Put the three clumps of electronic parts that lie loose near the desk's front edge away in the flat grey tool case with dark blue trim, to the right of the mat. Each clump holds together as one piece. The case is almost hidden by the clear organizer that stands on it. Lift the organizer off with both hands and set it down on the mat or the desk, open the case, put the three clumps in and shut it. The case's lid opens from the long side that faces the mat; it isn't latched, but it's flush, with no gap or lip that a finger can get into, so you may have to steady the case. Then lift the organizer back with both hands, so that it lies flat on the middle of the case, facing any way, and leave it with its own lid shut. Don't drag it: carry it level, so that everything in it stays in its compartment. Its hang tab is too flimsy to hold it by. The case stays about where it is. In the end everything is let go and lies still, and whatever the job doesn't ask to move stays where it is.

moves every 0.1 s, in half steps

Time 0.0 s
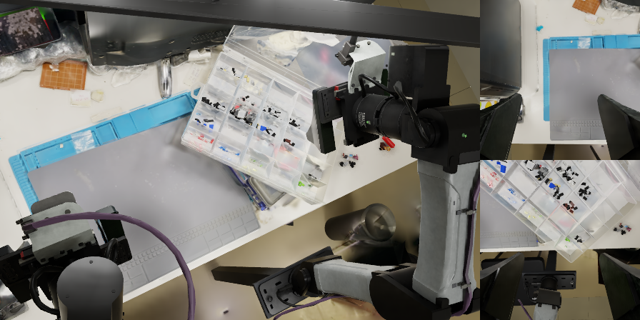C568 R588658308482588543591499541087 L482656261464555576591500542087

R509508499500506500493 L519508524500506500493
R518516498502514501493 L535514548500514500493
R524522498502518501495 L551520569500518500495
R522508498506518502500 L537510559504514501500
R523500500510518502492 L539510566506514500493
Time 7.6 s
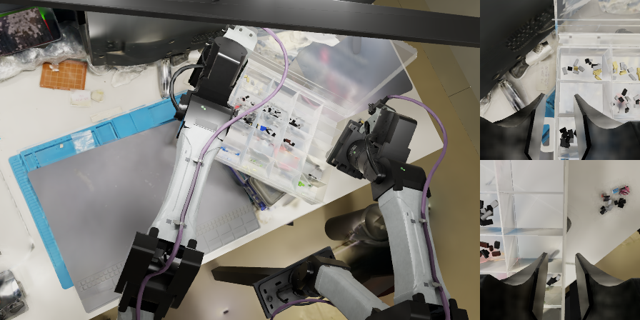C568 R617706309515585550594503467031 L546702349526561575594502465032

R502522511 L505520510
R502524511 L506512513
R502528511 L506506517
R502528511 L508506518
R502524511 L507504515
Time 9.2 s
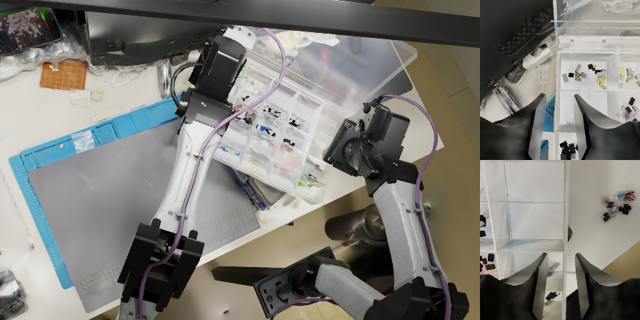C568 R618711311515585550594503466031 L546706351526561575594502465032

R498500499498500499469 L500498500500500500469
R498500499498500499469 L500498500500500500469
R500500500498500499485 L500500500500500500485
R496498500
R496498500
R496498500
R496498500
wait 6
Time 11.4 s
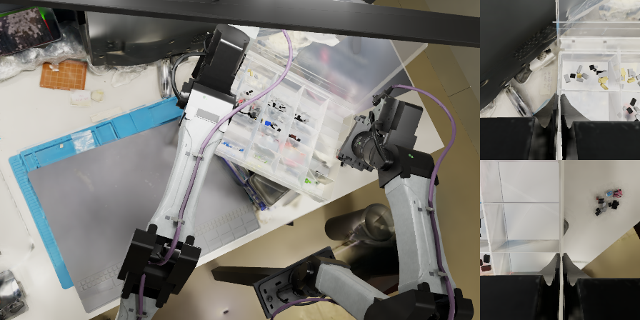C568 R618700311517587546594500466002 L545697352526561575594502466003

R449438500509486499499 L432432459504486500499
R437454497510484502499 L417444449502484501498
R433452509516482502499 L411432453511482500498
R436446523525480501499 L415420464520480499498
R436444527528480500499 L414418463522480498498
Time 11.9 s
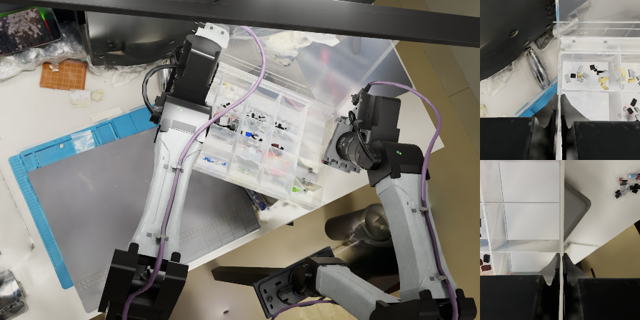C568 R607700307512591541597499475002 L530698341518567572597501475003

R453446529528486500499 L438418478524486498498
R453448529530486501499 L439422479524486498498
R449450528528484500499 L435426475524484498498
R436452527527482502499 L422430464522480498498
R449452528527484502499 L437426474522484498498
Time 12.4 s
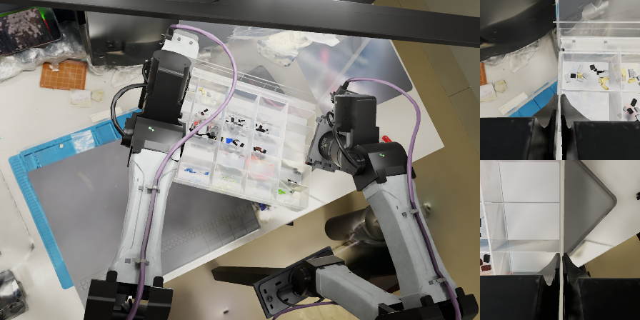C568 R597699306508590543599498484002 L517697333512566574599501484003

R446452529526484504499 L437426474522484500498
R444454530527484502499 L433430473524484498498
R429456529526480504499 L419434460522480500498
R444456530526484504499 L438434472522484500498
R440458533524484505499 L438434472522484500498
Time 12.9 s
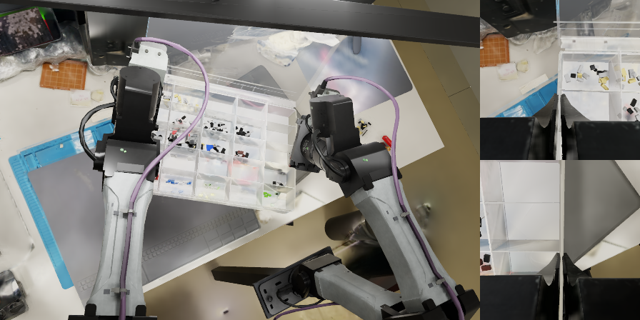C568 R587697306505589546600499493002 L506696326506565576600500492003

R438460534524482505499 L432438470522482500498
R423464533522478504499 L418442458521480502498
R437464532521484506499 L437440469521486502498
R434462533523484507499 L438438472523484502498
R432460532523482507499 L430438469523484502498
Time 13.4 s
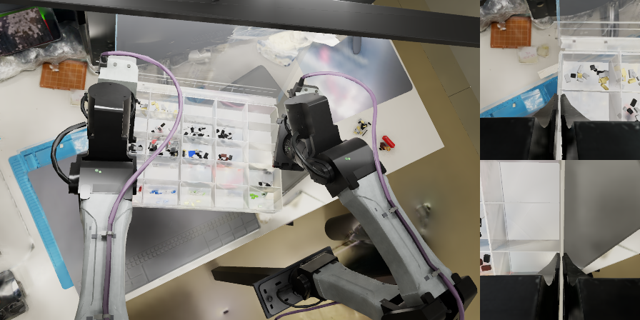C568 R578697306501588547600498502002 L495696318499564577600500502003

R420462531523480507499 L417440460522480504498
R407462531523478507499 L410438455522480504498
R406462533525478507499 L412440456524480505498
R408462533525478507499 L414440456524480505498
R407462531524478509499 L416442457524480505498
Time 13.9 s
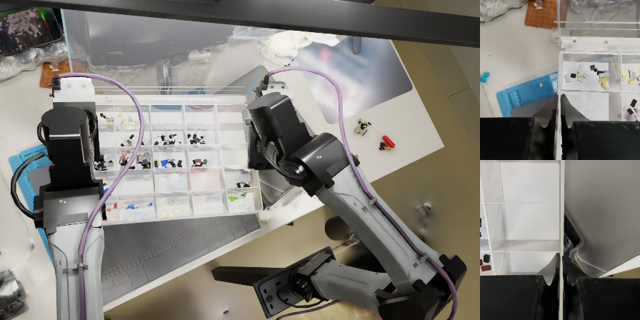C568 R563697305496588547599497514002 L479696308489564576599499515003

R404460532524478509499 L416442457524480505498
R405460530524478509499 L416442457523482507498
R401462529522478509499 L416444455523480507498
R399464528522478510499 L417446453523480507498
R404464528522478510499 L421448455523482507498
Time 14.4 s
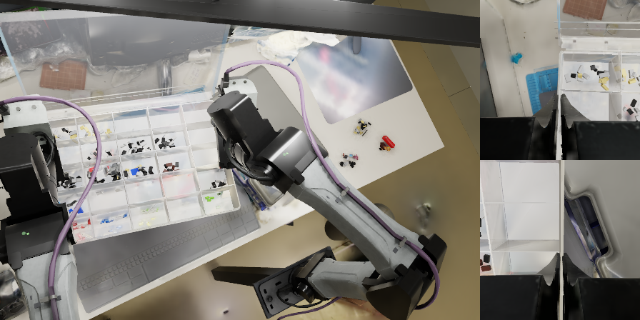C568 R548696305490587547596496526002 L465696297480563575596499527003

R406482526522480510499 L426464459522482509498
R409496525522480510499 L429480462522484509498
R425496527521484512499 L443480474522488509498
R442512529521488512499 L458492486522492509498
R454522530522492515499 L471500498524494511498
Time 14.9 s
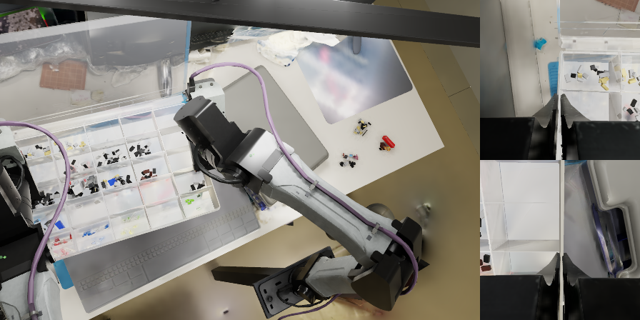C568 R538702305487587547594496534002 L456702290474563574594498535003

R463542529520494514499 L478518502522496510498
R467554526518494513499 L481534504520498510498
R467556530518496513499 L481534512520498510498
R469550531518496513499 L481528516520498510498
R469534531520496514499 L481512516520498510498
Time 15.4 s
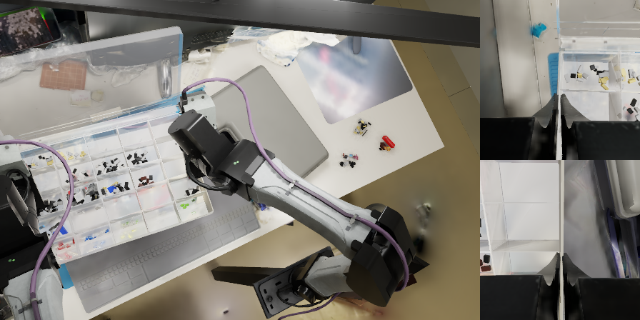C568 R538716304487587547593495535002 L455716288474562574593498536003

R469522531520496514499 L481500516520498510498
R469514531520496514499 L481492516520498510498
R469512531518496513499 L482490514520498510498
R470508527518496513499 L484490513518500509498
R473506526517496511499 L485488511518500509499
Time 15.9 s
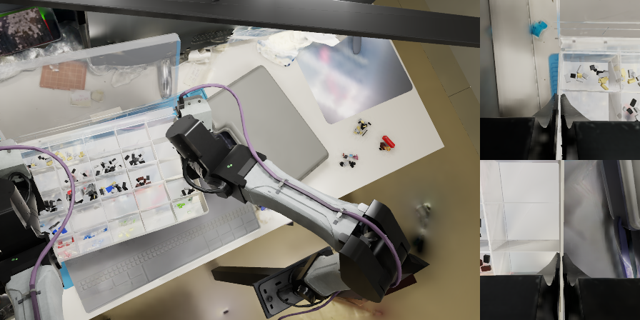C568 R537722306485586549593496535002 L454721289472560575593498536003

R476506523515498510499 L488490510514500508498
R480508520514496509499 L491496507512500507498
R483512517512496509499 L492502503511500504498
R484510513512496507499 L494504500509498504498
R487508512511496506499 L495504496506498502498
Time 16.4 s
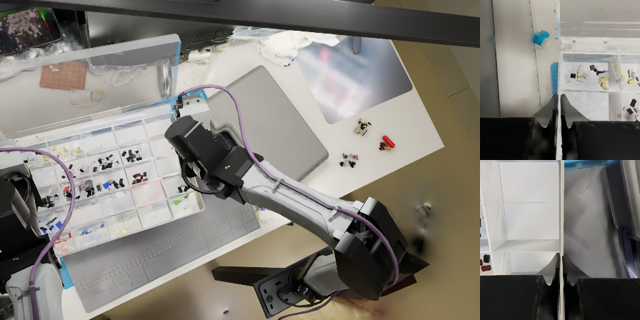C568 R535723307483584552594497535002 L453721291471556578593499536003

R488506508509496505499 L497504492
R489504506507496505499 L497504490
R489504506507496505499 L497504490
R489504506507496505499 L497504490
R489504506507496505499 L499504491
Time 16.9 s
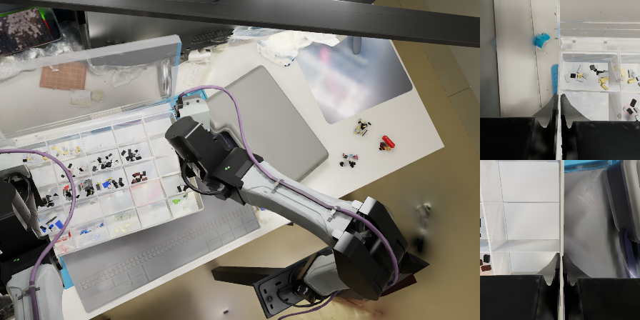C568 R535724308482583553594498535002 L453721291470554579593499536003

R492502505506496502499 L501504492
R492500503 L503504493
R492498503 L503504493
R493498502 L503504493
R493498502 L503504493
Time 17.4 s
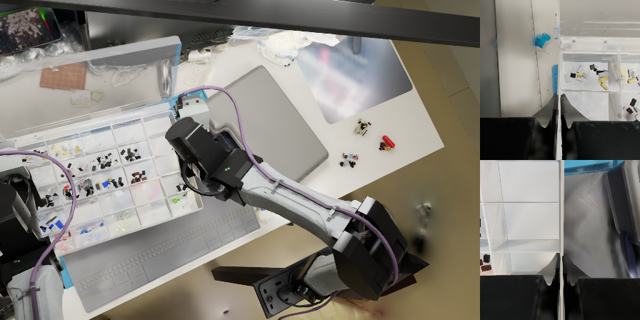C568 R535724308482582554593498536002 L453721291470553579593499536003

R493498502 L503504493
R496498500 L505504493
R496498500 L505504493
R496498500 L504504495
R496498500 L504504495
L504504495
L504502495
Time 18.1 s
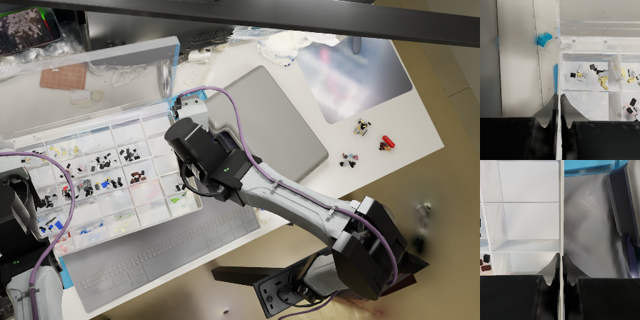C568 R534724308481582554593498536002 L452721291469553579593499537003

L504504495
L503504497
L503502499
L504502500
L503502499
L504502500
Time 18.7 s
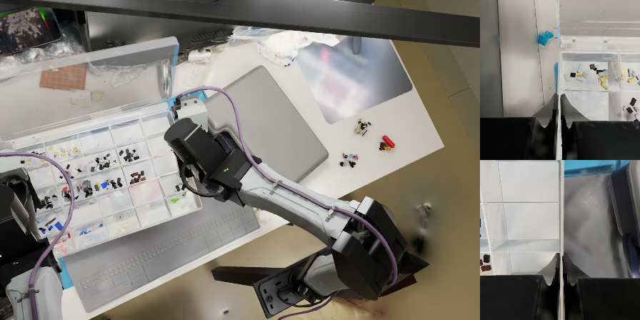C568 R534724308481582554593497537002 L452721290469554578593499537003

L504502500
L504502500
L504502500
L502502501
hold
R500498500499502502515 L504502501500502500515
R500498500499502502515 L502502501500502500515
R502496501500502500522 L501498503502502501522
R512496502499504497511 L493488506506500502511
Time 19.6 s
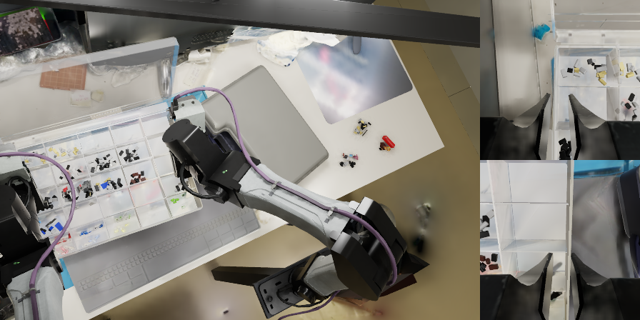C568 R532724308478581554592500538023 L453722289471556577593498536023

R514484503499504497506 L493474506506500502506
R514470503 L493460506506498502500
R517446500498504495500 L492434505505498504500
R523426496497504492500 L488408510507498505500
R527392495498504495500 L498376516511502506500
